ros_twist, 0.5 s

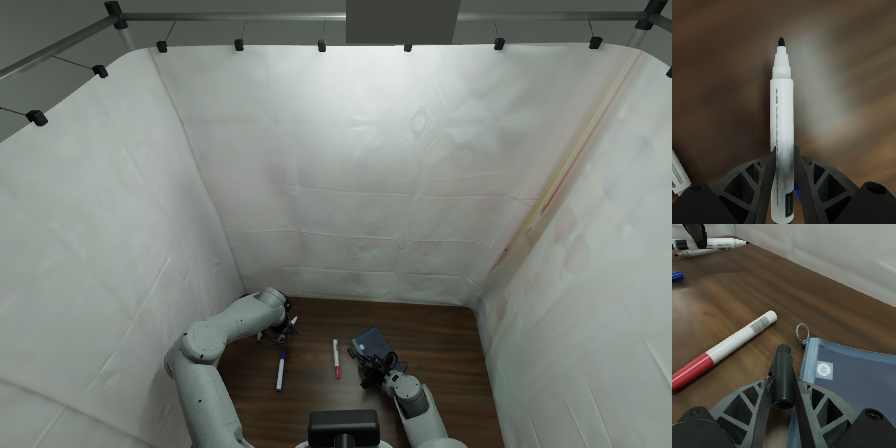R 404 -73 46, 66 55 -52, 66 -75 5, 16. L 504 211 61, 12 -7 -99, -52 -85 0, 16. Camera -64 -1 1250, 69 1 -72, -1 -100 -2

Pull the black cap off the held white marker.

right_twist: {linear: {x: -0.014, y: 0.004, z: -0.049}, angular: {x: 0.05, y: 0.07, z: -0.47}}
right_gripper: {position: 0.000}
left_twist: {linear: {x: 0.038, y: 0.095, z: -0.016}, angular: {x: 0.00, y: 0.00, z: 0.72}}
left_gripper: {position: 0.000}
